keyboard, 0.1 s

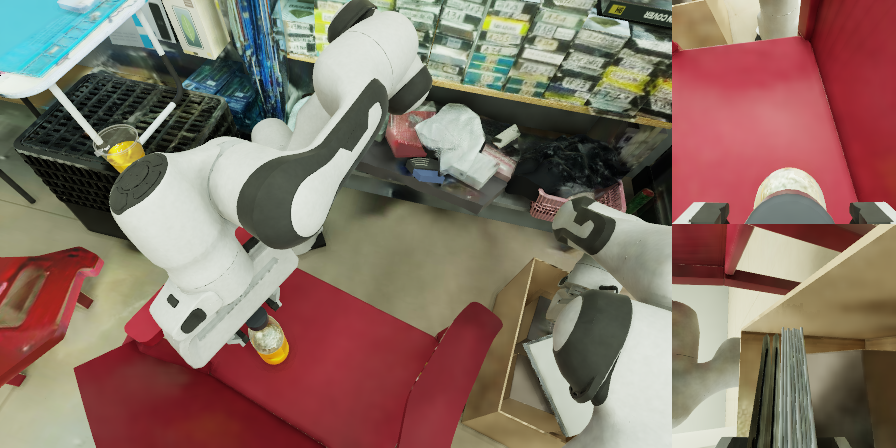R 468 748 206, -52 40 -75, 18 92 36, 25. L -112 542 179, 27 95 -17, -63 4 -78, 54. Camera 997, 1 84 54, 100 -1 0

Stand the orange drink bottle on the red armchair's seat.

R> x25 L> x41
